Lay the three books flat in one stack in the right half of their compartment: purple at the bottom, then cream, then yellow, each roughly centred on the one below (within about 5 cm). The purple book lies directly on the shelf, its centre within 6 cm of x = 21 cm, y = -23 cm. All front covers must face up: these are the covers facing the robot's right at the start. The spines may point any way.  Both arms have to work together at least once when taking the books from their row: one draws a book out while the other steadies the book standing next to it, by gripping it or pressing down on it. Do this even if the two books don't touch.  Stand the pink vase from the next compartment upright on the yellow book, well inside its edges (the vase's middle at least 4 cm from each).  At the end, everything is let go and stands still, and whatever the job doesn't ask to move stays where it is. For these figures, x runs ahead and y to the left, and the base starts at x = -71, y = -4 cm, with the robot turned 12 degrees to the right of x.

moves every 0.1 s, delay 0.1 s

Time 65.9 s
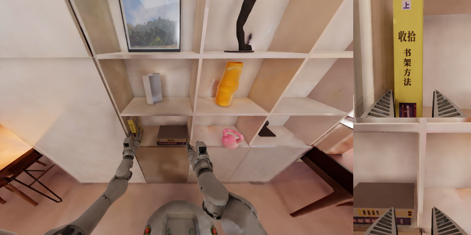C536 R526623356496537593600500504055e571599204 L413644404486501599599500514059e415598251 E500536

L500499502500499500460
L502499502500500500460
L502499502501500500460
L502499501501500500460
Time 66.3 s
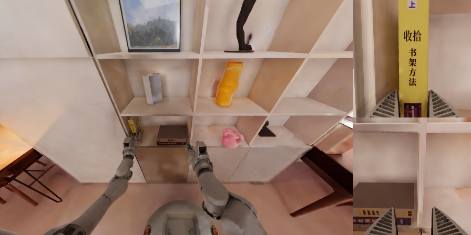C536 R526623356496537593600500504055e571599204 L413644404485501599599500515044e415598252 E500536

L503494501
L503490501
L502492500
L500496500
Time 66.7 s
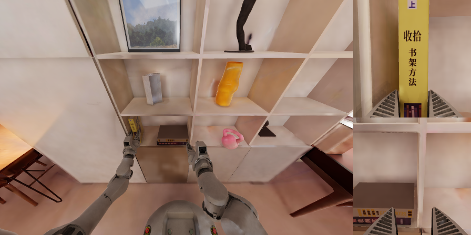C536 R526623356496537593600500504055e571599204 L414642405485500599599500515044e415598251 E500536

hold
L499498500
L499498500
L499498500
L499498500
L499498500
L499498500
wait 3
R506501500 L506497499500501497490
R512503501501501500500 L512495498501502494490
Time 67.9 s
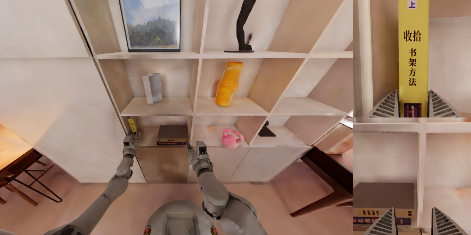C536 R527624357496537593600500504055e571599204 L414641404485500599599499515044e415598251 E500536

R514503501 L515497497500502493490
R514505501 L515497496500502493490
R514505501500501500500 L515497496501502492490
R510503500 L511500497500502494490
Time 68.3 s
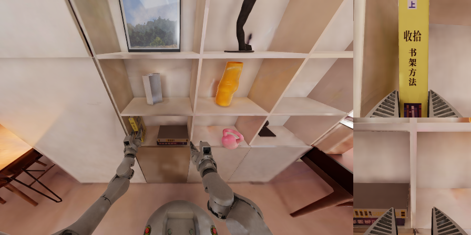C536 R532625357498536593600500503055e574598203 L419639403488500599599490512044e415598248 E500536

R510504500501501500500 L512498497500502493490
R512504501 L514497497501502491490
R514505501 L515498496501503489490
R512504500500501501500 L513498496501502491490
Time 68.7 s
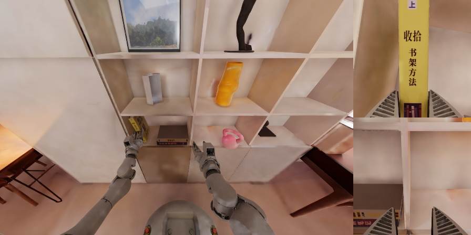C536 R536625358499535594600499501055e576597202 L423637403490500599598481510044e416599246 E500536

R512504500 L512496495501502489490
R513505501501501500500 L514496495500503486490
R512504501 L512497495500503488490
R512504501 L512496494500503487490
